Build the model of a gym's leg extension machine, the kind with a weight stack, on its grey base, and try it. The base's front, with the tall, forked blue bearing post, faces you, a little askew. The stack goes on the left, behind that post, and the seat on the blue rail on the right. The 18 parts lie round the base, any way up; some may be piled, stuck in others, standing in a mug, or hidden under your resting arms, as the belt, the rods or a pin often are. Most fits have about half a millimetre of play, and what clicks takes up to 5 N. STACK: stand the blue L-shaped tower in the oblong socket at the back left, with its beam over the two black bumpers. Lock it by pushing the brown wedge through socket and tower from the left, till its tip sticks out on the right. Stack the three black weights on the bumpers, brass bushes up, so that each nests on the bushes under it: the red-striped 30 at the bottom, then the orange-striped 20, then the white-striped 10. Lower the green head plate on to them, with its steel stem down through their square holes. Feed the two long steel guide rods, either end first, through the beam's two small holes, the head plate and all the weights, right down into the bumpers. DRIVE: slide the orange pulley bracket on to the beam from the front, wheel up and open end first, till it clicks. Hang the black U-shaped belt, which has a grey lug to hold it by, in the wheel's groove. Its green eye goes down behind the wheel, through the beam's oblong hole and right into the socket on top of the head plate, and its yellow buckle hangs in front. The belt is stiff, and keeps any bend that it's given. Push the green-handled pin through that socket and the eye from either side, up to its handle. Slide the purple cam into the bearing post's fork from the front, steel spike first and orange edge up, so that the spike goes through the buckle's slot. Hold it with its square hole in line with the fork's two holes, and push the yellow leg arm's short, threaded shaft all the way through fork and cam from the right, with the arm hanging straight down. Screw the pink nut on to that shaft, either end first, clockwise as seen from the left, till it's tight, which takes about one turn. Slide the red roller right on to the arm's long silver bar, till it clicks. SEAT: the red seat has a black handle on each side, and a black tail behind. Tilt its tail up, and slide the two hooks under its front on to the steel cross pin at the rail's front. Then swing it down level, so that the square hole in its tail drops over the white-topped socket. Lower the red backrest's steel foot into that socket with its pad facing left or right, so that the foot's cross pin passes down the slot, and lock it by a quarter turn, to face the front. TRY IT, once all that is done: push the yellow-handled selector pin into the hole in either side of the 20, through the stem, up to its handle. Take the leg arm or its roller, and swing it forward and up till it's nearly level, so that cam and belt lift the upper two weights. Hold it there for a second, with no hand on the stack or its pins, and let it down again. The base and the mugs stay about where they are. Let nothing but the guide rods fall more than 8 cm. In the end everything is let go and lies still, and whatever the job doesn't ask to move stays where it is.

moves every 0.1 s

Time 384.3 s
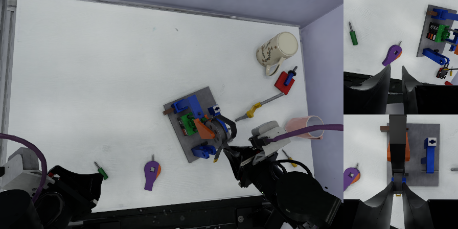C575 R559614244470570565591500542012 L482621229520579558569447549016

R498501502495499498490
R500506500496500498490
R500508499497500498490
R501510499
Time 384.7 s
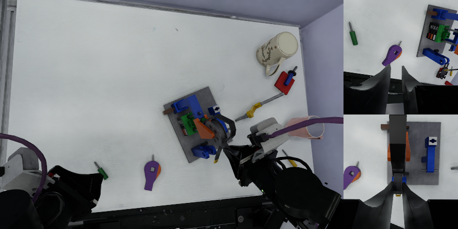C575 R558614244471572563591500542012 L482621229520579558569447549016

R502511500
R501513498
R500515497
R499514497
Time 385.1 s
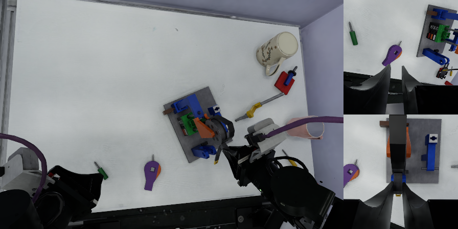C575 R559616244472573562591500542012 L482621229520579558569447549016

R499512498501499501490
R499510500
R498507500503500503490
R497504501504500503490
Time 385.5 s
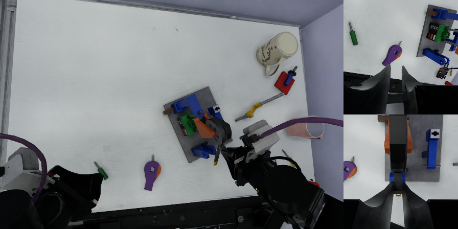C575 R560620243472574561591499542012 L482621229520579558569447549016

R497505501504500503490
R497503501503500502490
R497501502503501502490
R497499502503501502490
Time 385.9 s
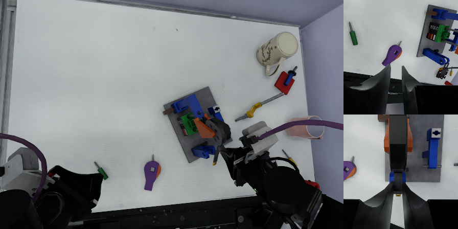C575 R560622242472574561591499542012 L482621229520579558569447549016

R497499502503501502490
R497499502503500502490
R497499502503501502490
R498499502503501502490
R498499502
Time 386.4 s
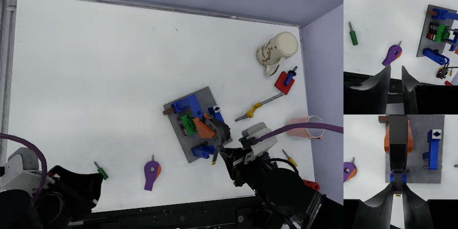C575 R559622242471573562591499543012 L482621229520579558569447549016

R499499502
R499498502
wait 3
R499502501
R500505501
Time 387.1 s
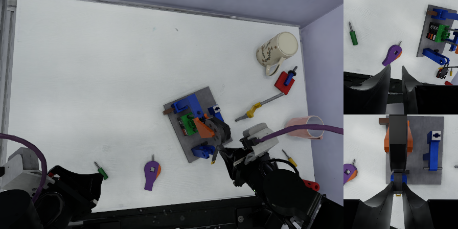C575 R559622242471572563591500542012 L482621229520579558569447549016

R500507500
R500509500
R500508501
R499508501
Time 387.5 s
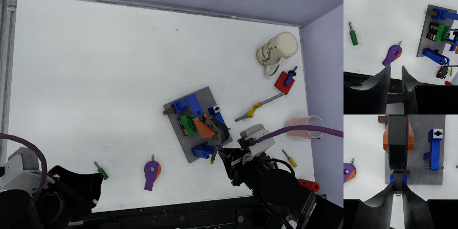C575 R560624242471572563591500542012 L482621229520579558569447549016

R499507501
R499509501
R499508501
R500506501
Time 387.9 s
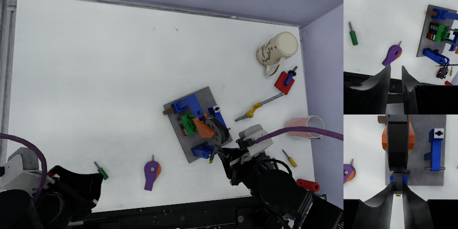C575 R559626242470571564591500542012 L482621229520579558569447549016

R500504500
R500503500
R500503500
R500503500
R500503501
R500503500
R500503500
R500503500
R500503500
R500502500
R500502500
R500502500
R500502500
hold
R500502500
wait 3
